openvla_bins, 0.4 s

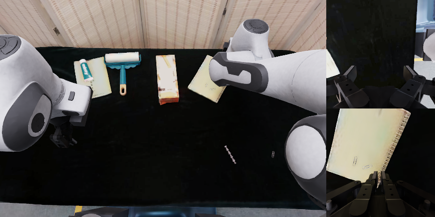R 258 -111 891, 0 37 93, 99 16 -6, 7. L -249 52 605, 0 44 90, -7 90 -44, 85. Camera 867, -1 -38 -92

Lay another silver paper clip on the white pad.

129 113 149 128 127 125 0 128 128 128 128 128 128 255
